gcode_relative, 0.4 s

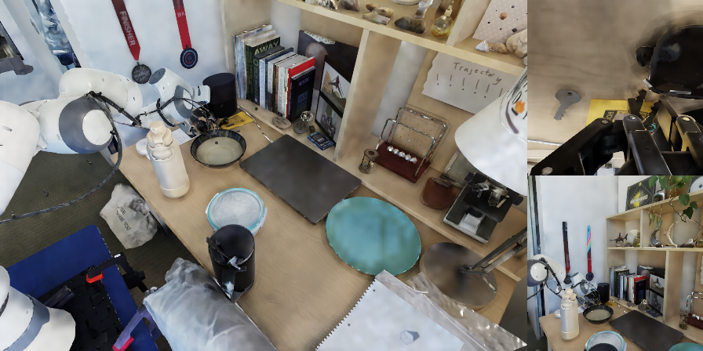R 768 436 16, 58 2 -82, -4 100 0, 25. Camera 273 -454 744, 44 53 -72, 77 -64 0

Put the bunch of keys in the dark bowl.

G91 G1 X-8.8 Y-7.0 Z12.3 A-0.2 B0.1 C0.1 S0.0
